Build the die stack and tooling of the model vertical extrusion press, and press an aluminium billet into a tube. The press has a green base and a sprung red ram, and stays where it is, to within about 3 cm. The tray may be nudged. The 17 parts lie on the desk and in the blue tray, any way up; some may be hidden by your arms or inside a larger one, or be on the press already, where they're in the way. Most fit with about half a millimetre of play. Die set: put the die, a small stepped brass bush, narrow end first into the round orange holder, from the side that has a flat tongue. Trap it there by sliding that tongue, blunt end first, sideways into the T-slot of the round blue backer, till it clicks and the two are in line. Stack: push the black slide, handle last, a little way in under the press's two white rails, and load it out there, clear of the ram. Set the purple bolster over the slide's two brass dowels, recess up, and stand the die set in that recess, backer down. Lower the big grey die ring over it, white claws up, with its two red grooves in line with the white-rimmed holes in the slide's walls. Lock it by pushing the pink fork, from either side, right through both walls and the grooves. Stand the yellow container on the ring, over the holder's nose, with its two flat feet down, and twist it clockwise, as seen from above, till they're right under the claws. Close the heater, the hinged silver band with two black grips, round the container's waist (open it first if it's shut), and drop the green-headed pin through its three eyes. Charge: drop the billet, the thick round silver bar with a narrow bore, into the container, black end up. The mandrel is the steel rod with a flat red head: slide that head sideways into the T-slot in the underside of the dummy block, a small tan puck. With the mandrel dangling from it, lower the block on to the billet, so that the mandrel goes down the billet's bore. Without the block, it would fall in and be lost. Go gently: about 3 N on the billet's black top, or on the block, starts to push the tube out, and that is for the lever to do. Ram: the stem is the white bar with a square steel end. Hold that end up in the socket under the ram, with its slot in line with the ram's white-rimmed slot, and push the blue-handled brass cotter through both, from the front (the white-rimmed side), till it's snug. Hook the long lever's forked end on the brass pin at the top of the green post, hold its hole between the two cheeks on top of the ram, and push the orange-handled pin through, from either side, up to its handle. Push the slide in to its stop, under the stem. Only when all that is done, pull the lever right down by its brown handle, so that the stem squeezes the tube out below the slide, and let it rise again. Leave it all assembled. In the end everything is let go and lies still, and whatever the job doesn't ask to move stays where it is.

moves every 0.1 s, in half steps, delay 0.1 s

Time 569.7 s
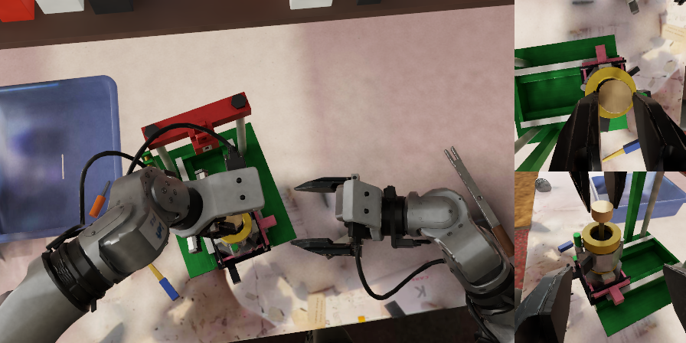C574 R520683288406534506506499600065e586682251 L500685288550587504518494402023e449638252

L500508500
L500508500
L500508500
L500508498
L498510498
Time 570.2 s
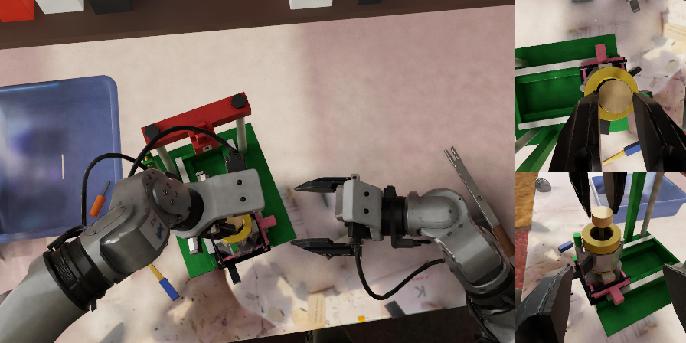C574 R520683288406534506506499600065e586682251 L500686288550587504518494402023e449639252

L498508498
L498504500
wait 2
L500506500
L500508500
L500508500
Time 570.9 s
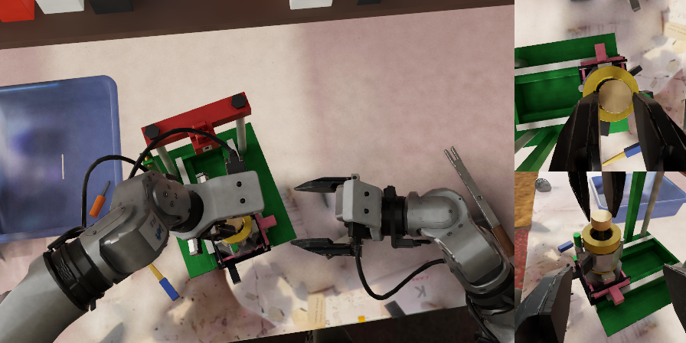C574 R520683288406534506506499600065e586682251 L500688288550587504518494402023e449640252

L500510498
L498512498
L498510500
L500508500
L500508500
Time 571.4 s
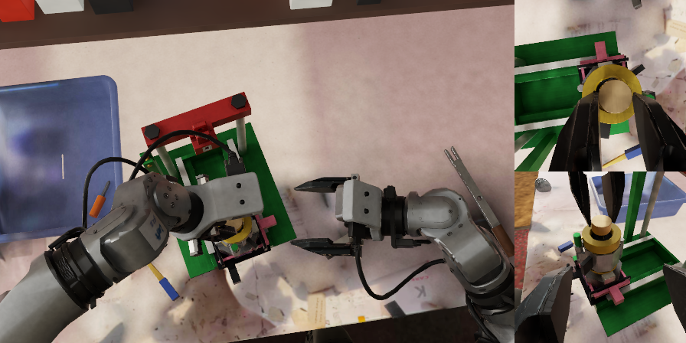C574 R520683288406534506506499600065e586682251 L500689288550587504518494402023e448640252

L500510500
L500510498
L500508498
L500508498
L500506498
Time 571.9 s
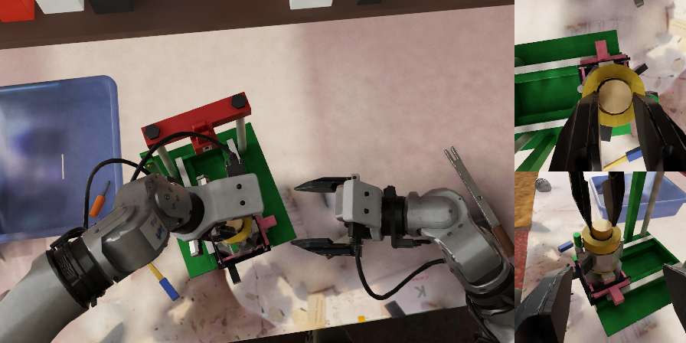C574 R520683288406534506506499600065e586682251 L500691288550587504518494402023e448641252

hold
hold
hold
L498502500500500500514
L498500500500500500511
L500500500500500500509
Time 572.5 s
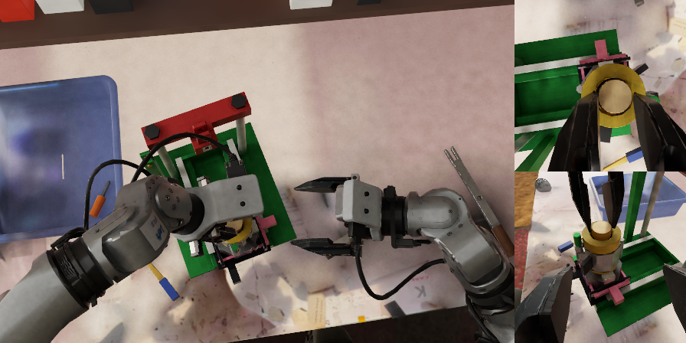C574 R520683288406534506506499600065e586682251 L500691288550587504518494402033e448641252

hold
hold
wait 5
R500500500502496494500 L498496500
R500502500505492486500 L496490500
R500504500510486473500 L492480499
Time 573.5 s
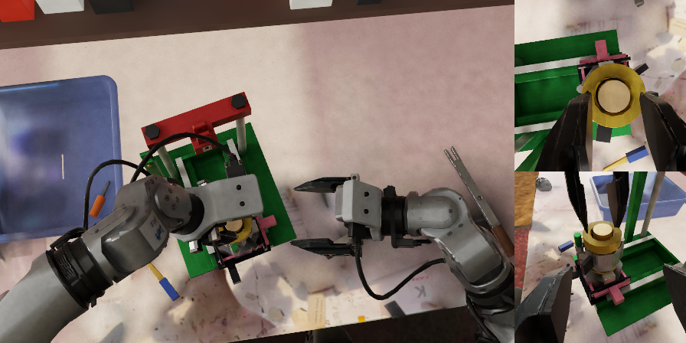C574 R519682288407536503503498600065e586680253 L500691287550587503518494402034e448641252

R502508502511482465500 L488470499
R504516500513478457500 L482460503
R508524501514474451500 L480456502
R518542499514474449500 L484470505
R528556500514474449500 L490486505
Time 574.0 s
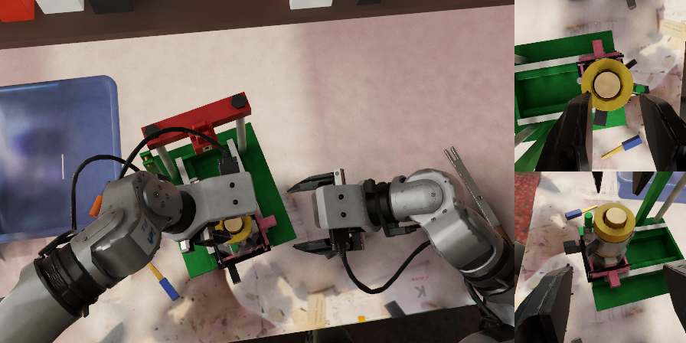C574 R519683288423563493481487597065e585671259 L498684286550586503517494402034e448639250

R550568500516474453482 L494496506
R566572501518474455482 L496496504
R592572503520476455489 L496496504
R608570503520478451500 L496496504
R604560506522482454500 L498496504
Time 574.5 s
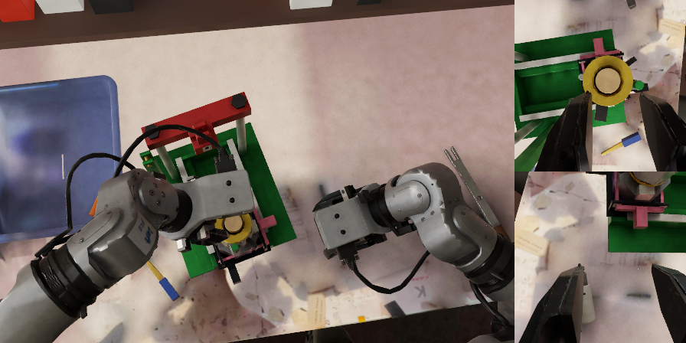C574 R532697287447584490461487591048e586667257 L497684287550587503517493402034e448638250

R590550507521484458500 L496498504
R560550507517488469500 L496498504
R538554507512492479500e505494492 L498496504
R514552505507496491500e500502500 L498498504
R504546504502498494500 L498498504
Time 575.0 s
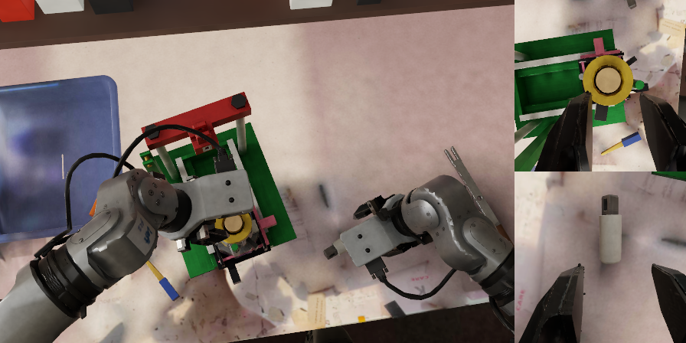C574 R546709287471596496449488585048e590665252 L497684287550587503518493402034e448638250

R500528504 L498498504
R500514504 L498498504
R504504504 L498498504
R502502504 L498498504
R502502504 L498498504
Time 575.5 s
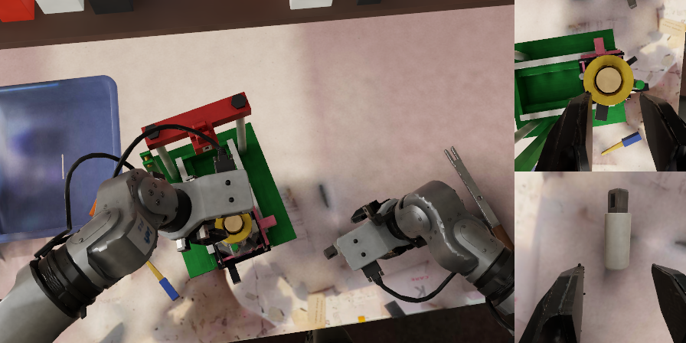C574 R546713287472596496448488585048e590665252 L497684287550587503518493402034e448638250

R502502504
R502502504
R502500504
R502500504
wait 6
R498506502
R498512502
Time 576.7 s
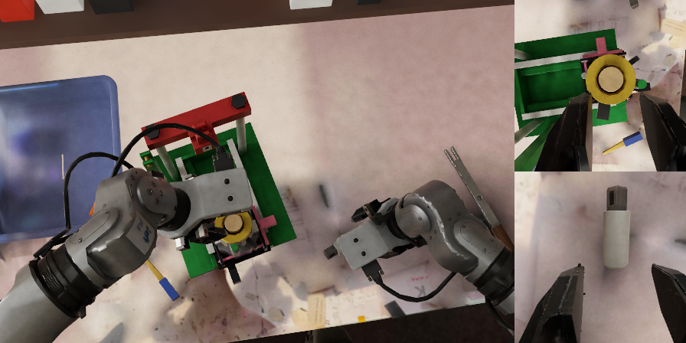C574 R546713288472596497449488585048e590666252 L497683287550587504518494402034e448638249

R498514502
R500514500
R498512500
R498512500
R498512500502500500500
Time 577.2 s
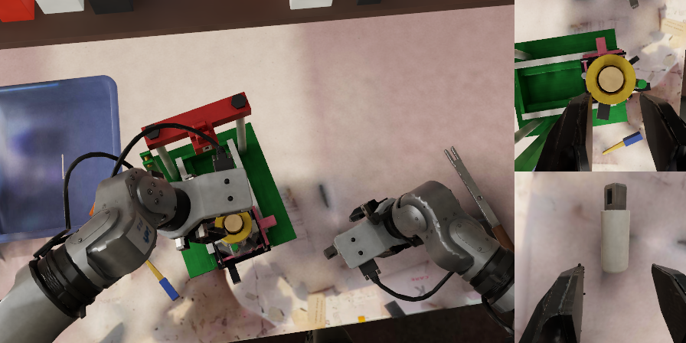C574 R546715288472596497449488585048e589667253 L497683287550587504518494402034e448638249

R498512500
R498514498
R496512498
R498512498
R498508500
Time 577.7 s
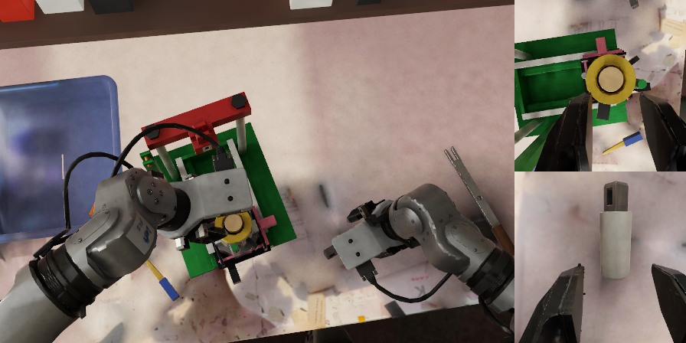C574 R545718288472596498449487585048e589668253 L497683287550587504518494402034e448638249

R500510500
R498512498500500498500
R498510498
R498508498
R498506498
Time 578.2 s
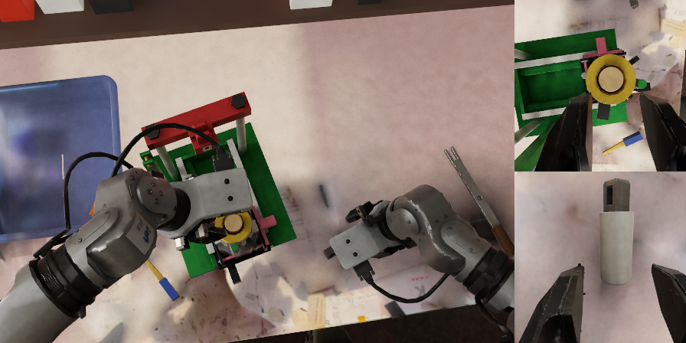C574 R545720289473596498450487585048e588669253 L497683287550587504518494402034e448638249

R498504498
hold
hold
hold
R500502498500500500460
R500502498500500500460
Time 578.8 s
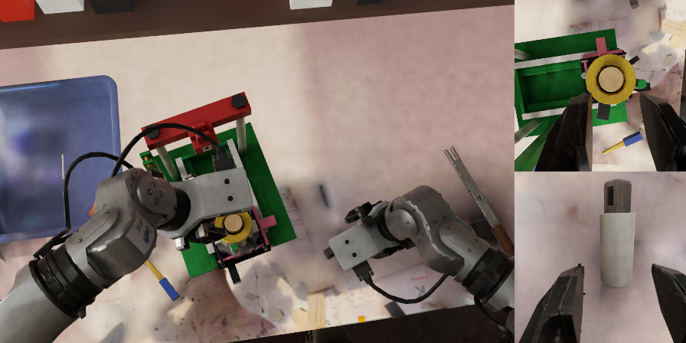C574 R545720288473596498450487585035e588670253 L497683287550587504518494402034e448638249

R498500500500500500465
R498500500500500500478
R498500500500500500478
R498500500500500500478
hold
hold
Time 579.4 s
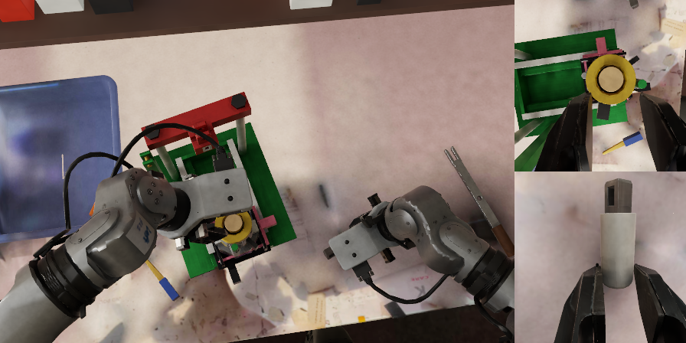C574 R545720288473596499450487586022e588670253 L497683287550587504518494402034e448638249

hold
hold
L496482500
L492466499
L486462495500504500500
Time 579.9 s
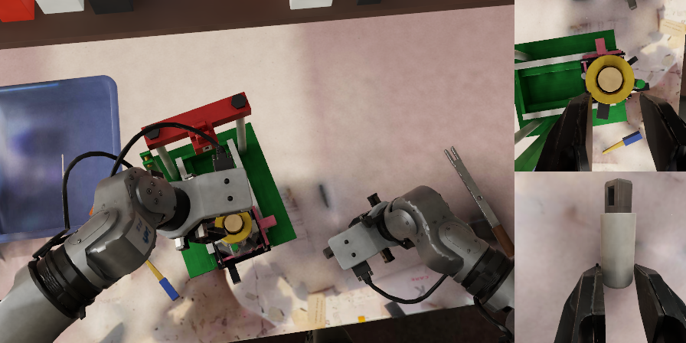C574 R545720289473596499450487586022e588670254 L497680287550586504517495402034e447638249

L481470488500508502500
L482490478502520504505
L484508473504530504505
L481530464503544508500
L477542460505552512500
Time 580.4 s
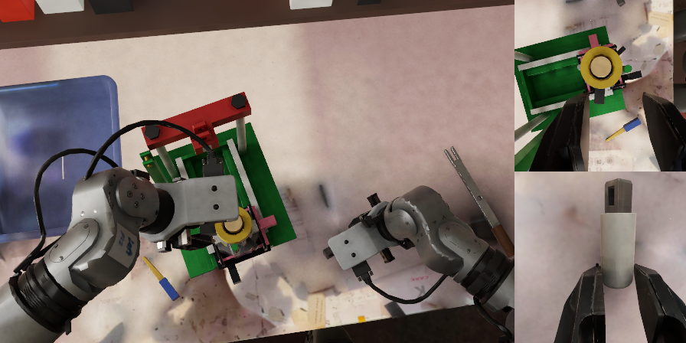C574 R545720288473596499450487585022e588670254 L493678283550587498503497400038e445638245

L467552463509558519500
L461558467510564523500
L454562472512564529500
L450564474515564533500
L450564476517560535500
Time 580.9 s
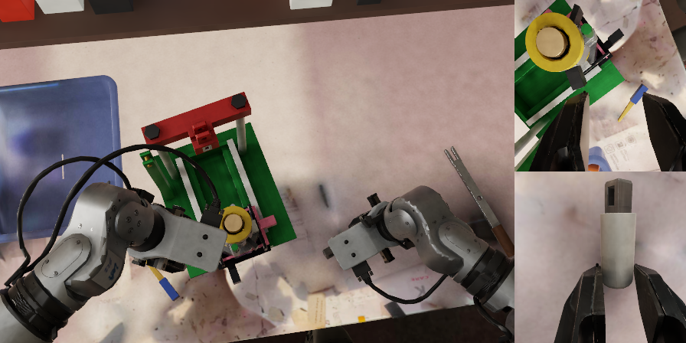C574 R545720288473596499450487585022e588670254 L484689276531594488460502408038e440643242

L450568476519558540500
L458568475521554542500
L462570473523550542500
L474566470523540538500
L482564469521532534500
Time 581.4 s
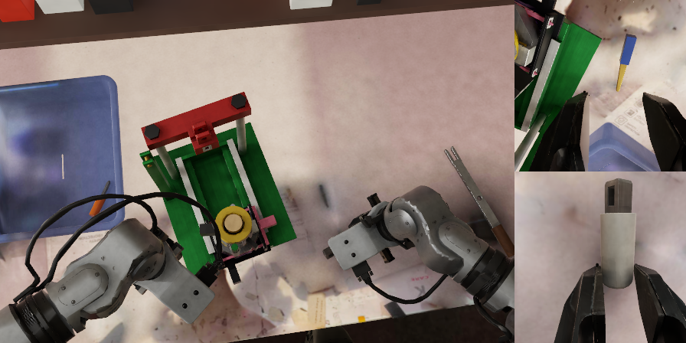C574 R545720288473596499450487585022e588670254 L474703271500600499429499430038e438646240

L490568475516522525500
L493574481511514517500
L497564490505508508500e500530526
L496548496e498530520
L502524502
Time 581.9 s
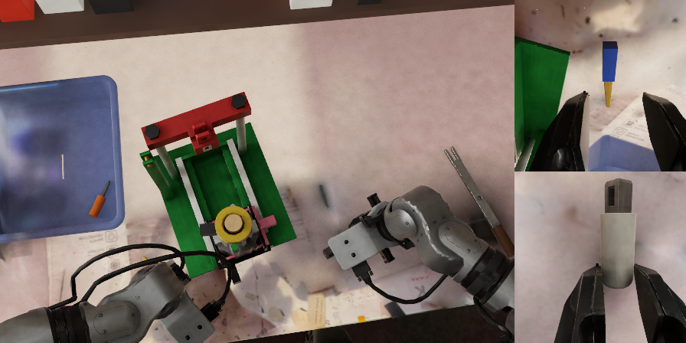C574 R545720288473596499450487585022e588670254 L471717268487599506423494436038e438650243

L504506504
L504504496
L505504492
L505504492
L503504492
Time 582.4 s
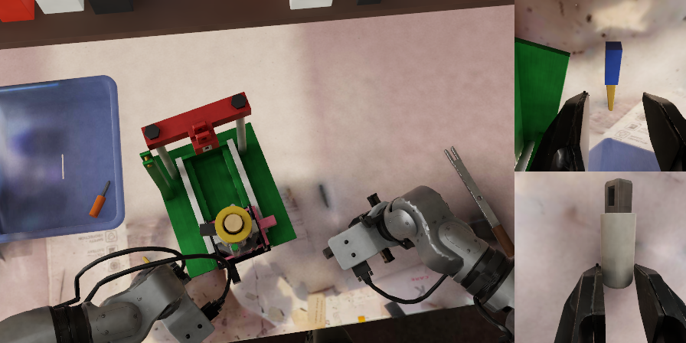C574 R545720288473596499450487585022e588670254 L471718269487599509423496437038e438651244

L503504492
L503504492
L505504492
L505504492
L505504492
L503504492
L503504492
L503504492
L502510494
L502516494
L502518496
L500516496
L500514496
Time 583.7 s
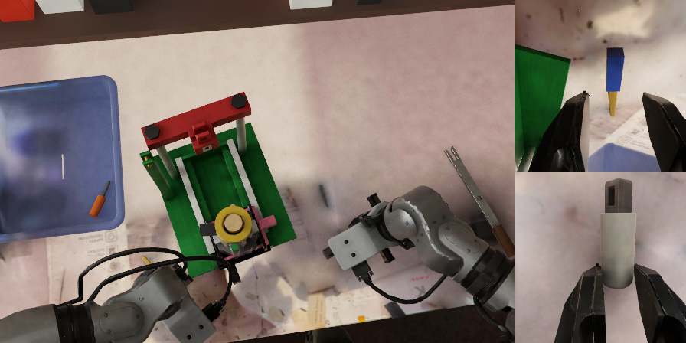C574 R545720288473596499450487585022e588670254 L472719269488599509422496438038e438652245

L498514496
L498516494
L498514494
L500512494
L500512496
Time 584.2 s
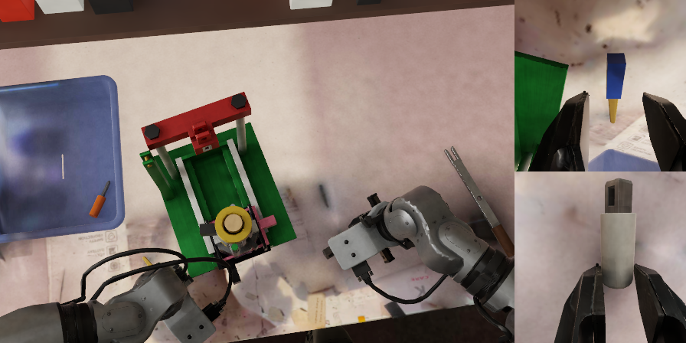C574 R545720288473596499450487585022e588670254 L472722269488599509422496438038e439653246

L500514496
L498514496
L498512494
L498512494498502502500
L500512494
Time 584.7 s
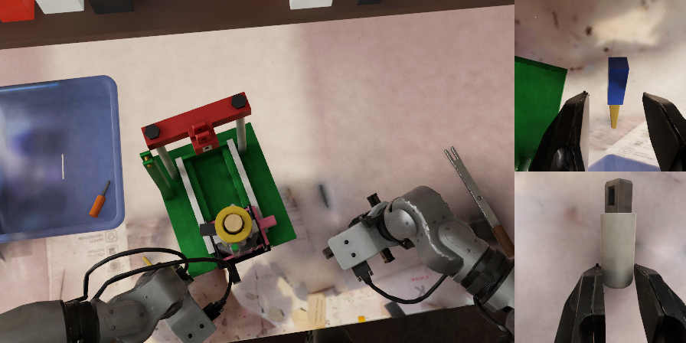C574 R545720288473596499450487585022e588670254 L471724269488599509422496438038e439654247

L500512494
L500510494
L500510494
L500508494
L498506494
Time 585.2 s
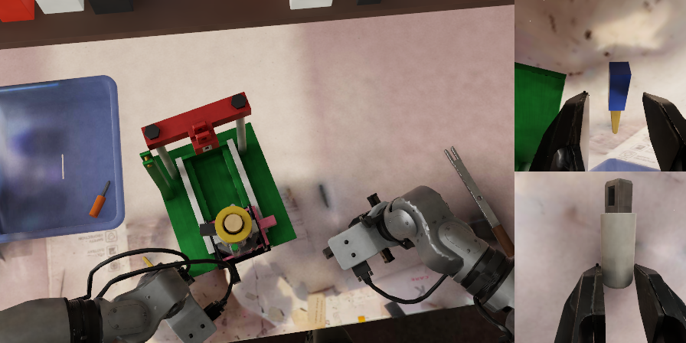C574 R545720288473596499450487585022e588670254 L472725270487599509421495438038e439655248

L498506494
L500506494
L501504492
L501504492
L501504492
L500504494
L501504492
L501504492
L501504492
L498504494
L501504492
L501504492
L501504492
L498504494
L499504492
L501504492
L501504490
L501504490494500500500
L501504490
L501504488
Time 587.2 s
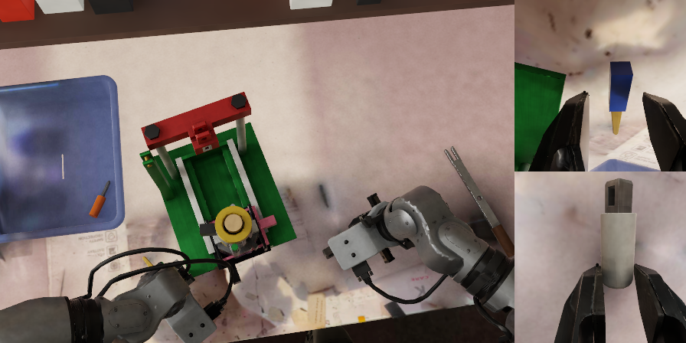C574 R545720288473596499450487585022e588670254 L471725270487599508421495438038e439655248

L501504490
L503502492
L501502492
L501502492
L503502492
L500502494
L500502494
L500502494
L503502492
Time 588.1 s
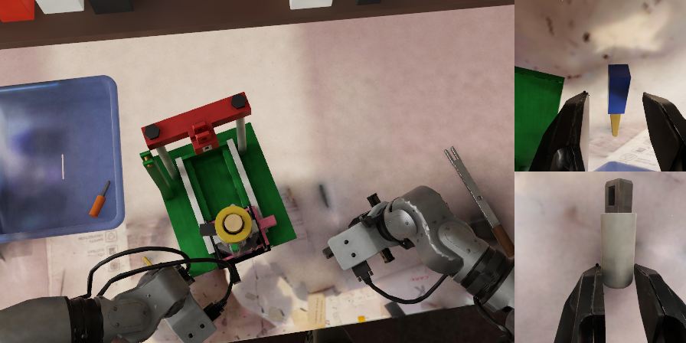C574 R545720288473596499450487585022e588670254 L471725269487599508421495439038e439655248

L503502492
L501502492
L500502494498500500462
L500502494498500500462
L500502494498500500477
L501502492498500500490
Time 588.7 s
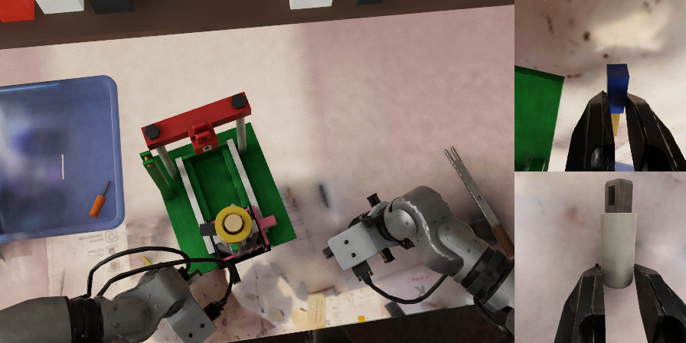C574 R545720288473596499450487585022e588670254 L471725270487599508421495438011e439655248

L501502492498500500490
L501504492498500500490
L503504492
L503504492
L503502490
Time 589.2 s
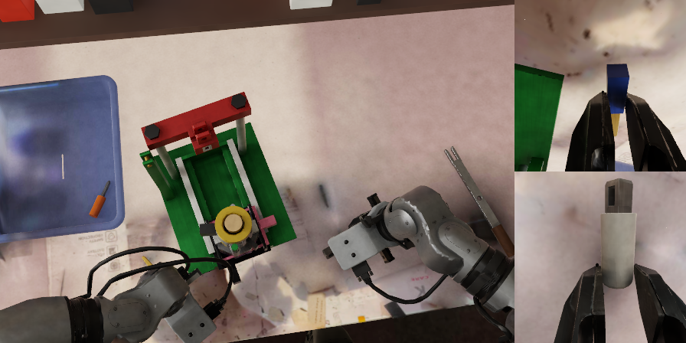C574 R545720288473596499450487585022e588669254 L471725270487599508422495438011e439655248

L501502490
L501502490
L503502492
L503504490
L503504492
L503502492
L501502490
L501502490
L503502492
L503502492
R500482500 L503502492
R500464500 L503502492
R494434504502502506490 L503502492
R485416509501504512490 L503502492
R469418514500508526490 L503502492
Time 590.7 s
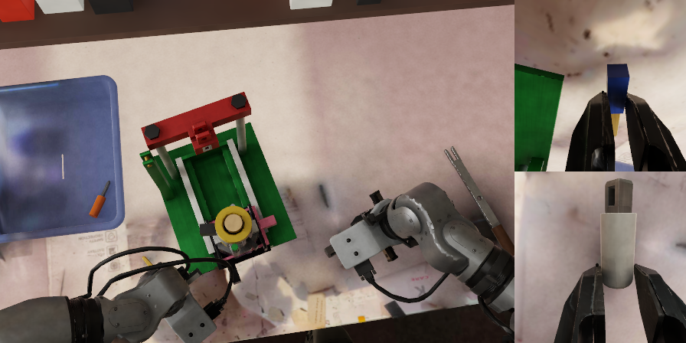C574 R544712289471596499450486586022e589668254 L471725270487599508422495438011e439654248

R454426518497514538490 L503502492
R440436527494518552490 L503486492
R427440536493520562490 L500470494
R419450540487516567490 L504444498496504496490
R416456541482514569490 L508428501495506492490
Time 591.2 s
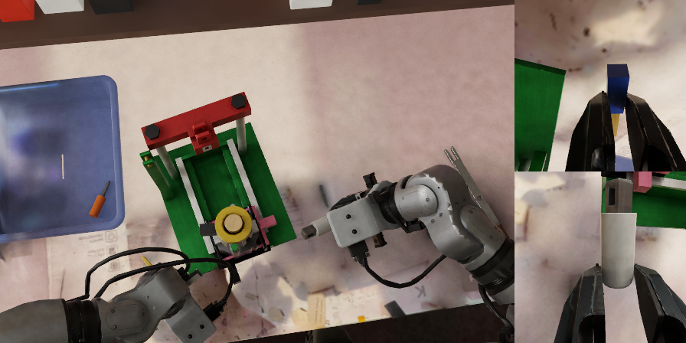C574 R532701293439579497465477591022e586670256 L471721270487599508422495438011e439653246

R416464545480510571490 L519422508487516481490
R418468546480510569490 L527424514482524474490
R420474546478510569490 L536426523479534462490
R422476546478510569490 L542426529480538454490
R422480546476510568490 L545426536486538447490
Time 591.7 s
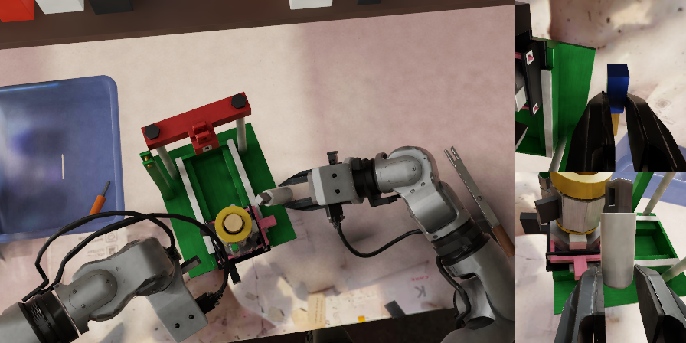C574 R512698301408538490482481597022e574683262 L477705272507600497412504454011e438649242

R426484546476512568490 L551422540495536441490
R426490544481516565490 L551426540507530436490
R428492542485520563490 L553426542516524431490e501522518
R439498537490524551490 L549430540522514431490e495528508
R449502532491526543490 L551426542528508430490
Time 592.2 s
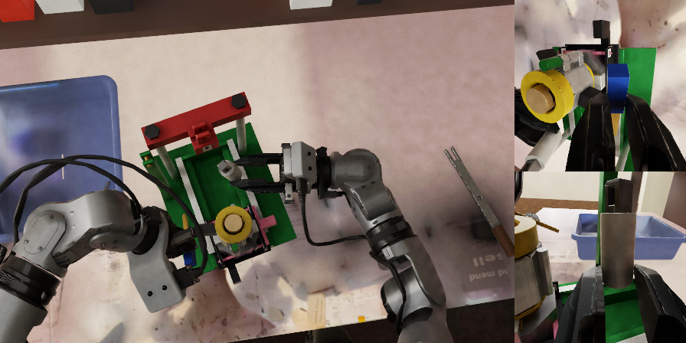C574 R495700308400490500500495600022e556693264 L487693280547588492414543473011e439651245

R464492523496522530490 L547424540533500432490
R470478518498518524490 L541430535535494435490
R485462513503510512490 L534438531535486439490
R488454505504504506490 L532440529537482441490
R492462497 L530446520537476443490
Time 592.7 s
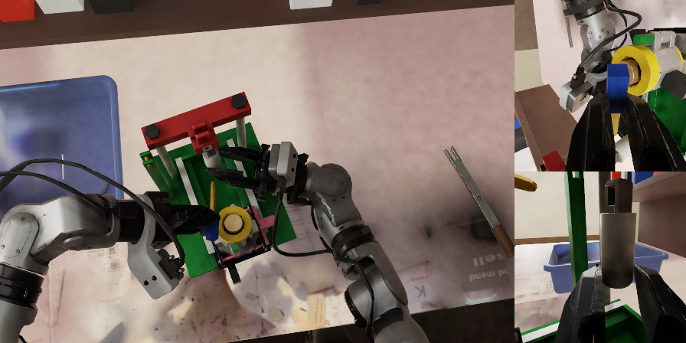C574 R490698313404476514514499599022e547695263 L496681287581557513445582483011e436655242

R489476493 L529448518537470445490
R489486493 L521458510532466448490
R492490495 L518464503530464452490
R492490495 L510476499525464460490
R492490495 L504484498521466464490
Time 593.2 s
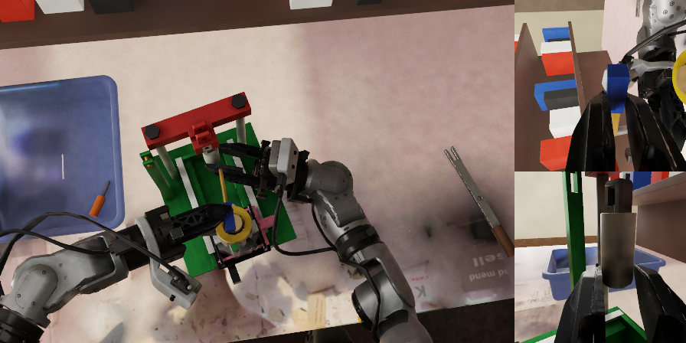C574 R490696312404476514514499599022e549696263 L501674289588520542482598493011e433656232

R492490495 L497492508514474473490
R492490495 L490494519510478479490
R492490495 L486494529507486489490
R492490495 L485496533502494494490
R494490498 L488496523
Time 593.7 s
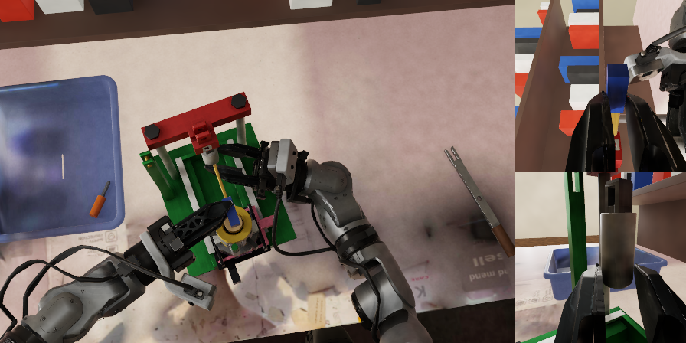C574 R490696312404476513514499599022e549696263 L500673292584504554496600499011e433657230

R496490498 L491496515
R496492498 L494496506
R496492498 L496494506
R496494500 L498494504
R496494500 L496494504
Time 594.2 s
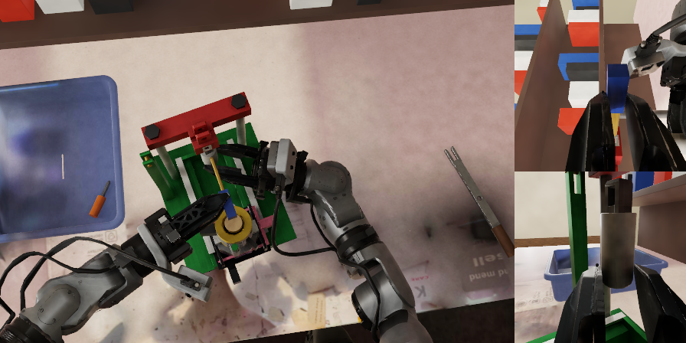C574 R489696312404476513513499599022e549696263 L499674293584505554495600499011e433657231

R496492500 L496494504
R496492498 L496494504
R496492498 L496494504
R498492498 L496494504
R498496500 L496494504
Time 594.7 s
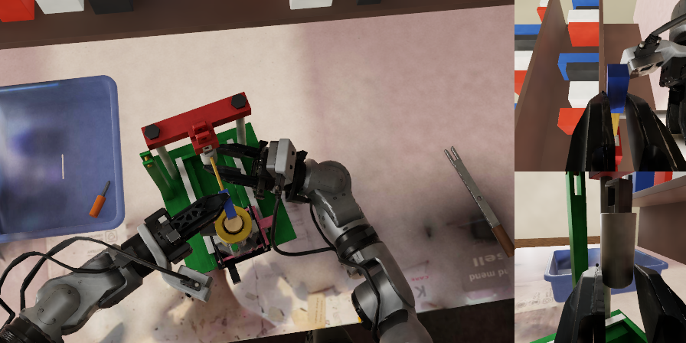C574 R489695312404476512513499599022e549696263 L499674293584505554496600498011e433657231

R498496500 L498496504
L498496504
R498494500 L500496502
R498492500
R498492498
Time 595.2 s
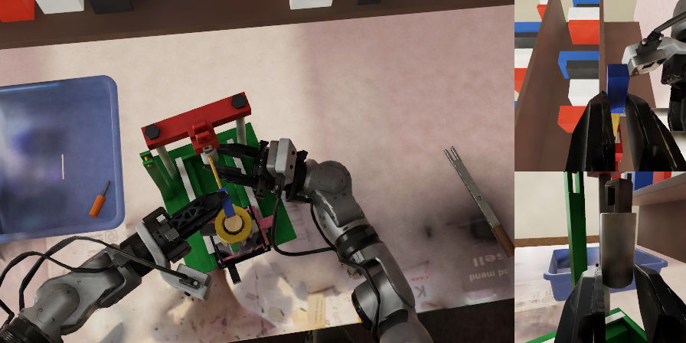C574 R489696312404476513514499599022e549695263 L499673294583504555496600498011e433657231

R498492500
R496492498
R498496500
R498496500
R498496500
R496492498
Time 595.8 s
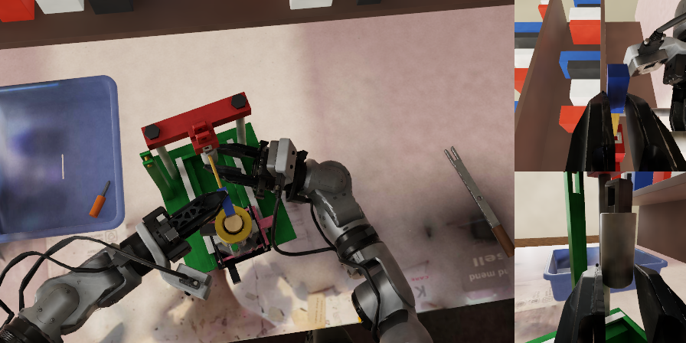C574 R489696312404476513514499599022e549695263 L499673294583504555496600499011e433657231

R496492498
R496492498
R498494498
R498494498
R498494498
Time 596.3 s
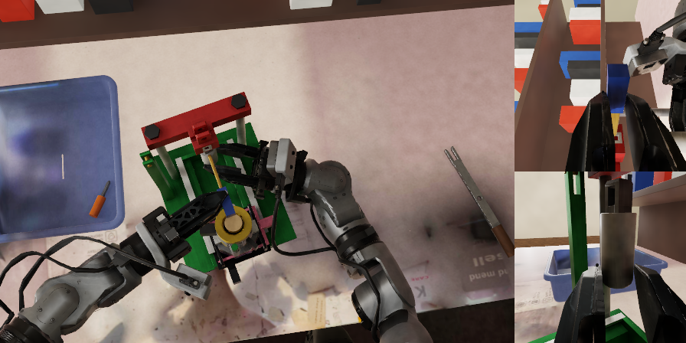C574 R489695312404476512513498599022e549695263 L499673294583504555496600499011e433657231

hold
hold
hold
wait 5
R500498500500504500490
R500496502500508500490
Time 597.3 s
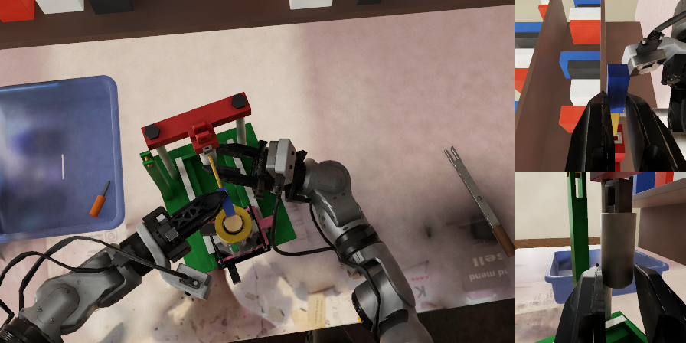C574 R489695312404475513514498599022e549696263 L499673294583504555496600499012e433657231

R500494500500510500490
R498496498500510498490
R498498498500508498490
R496498498500508498490
R498498498500508498490
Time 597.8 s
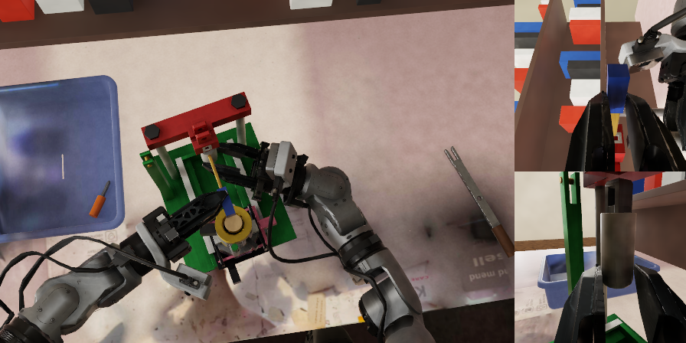C574 R489693312405475520521499598022e552698261 L499673294583504555496600499012e433657231

R498498498502508496490
R498498498502506498490
R498500498500506498490
hold
R500500498500504498490
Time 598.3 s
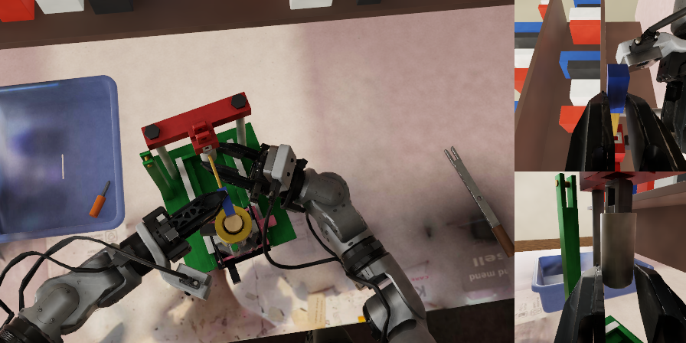C574 R489692312406476525526499597022e553699259 L499673294583504555496600499012e433657231

hold
hold
R500504500
R500506500
R500504500
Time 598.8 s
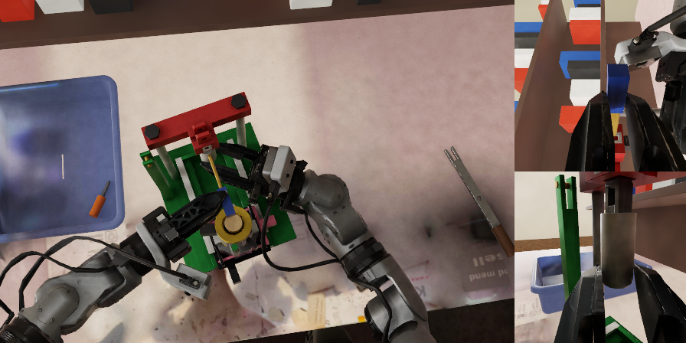C574 R489692312406476526527499596022e554699259 L499673294583504555496600499012e433657231

hold
hold
hold
hold
hold
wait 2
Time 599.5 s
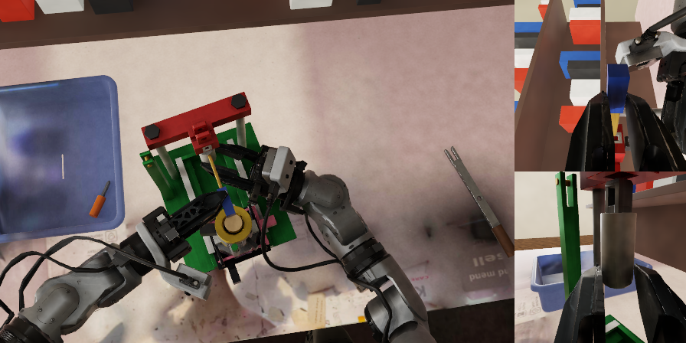C574 R489693311406476526527499596022e554699259 L499673294583504555496600499012e433657231

hold
hold
hold
R502500500500502498490
R502500500
R500500500
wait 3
R498502500498498498490
R498502500496496496490
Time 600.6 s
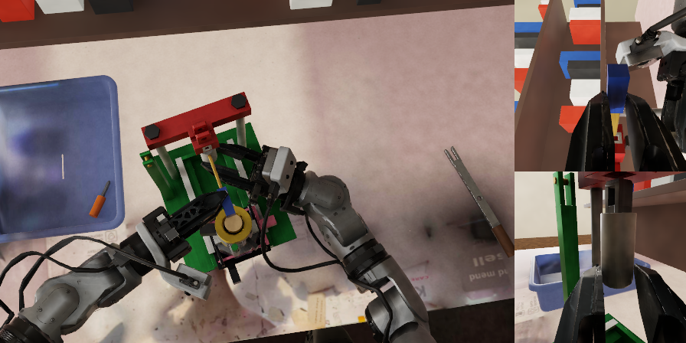C574 R489693312406477527528499596022e554699258 L499673294583504555496600499012e433657231

hold
R498496498
R498492498
R498492498
R500494500
